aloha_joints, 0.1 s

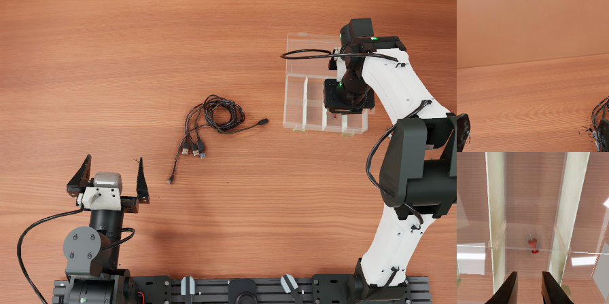R joints 3 121 92 -61 0 4, 400 -233 51, 0 0 -100, -4 -100 0, 19. L joints -3 0 0 -5 0 7, 244 240 174, 100 -3 -9, -4 -99 -13, 93. Camera 43 19 881, 30 1 -96, -1 -100 -1
[-0.056, 0.002, 0.007, -0.089, -0.006, 0.128, 1.00, 0.047, 2.105, 1.602, -1.059, 0.002, 0.078, 0.20]

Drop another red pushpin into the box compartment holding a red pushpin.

[-0.056, 0.002, 0.007, -0.089, -0.006, 0.128, 1.00, 0.035, 2.130, 1.749, -1.219, 0.000, -0.050, 0.19]
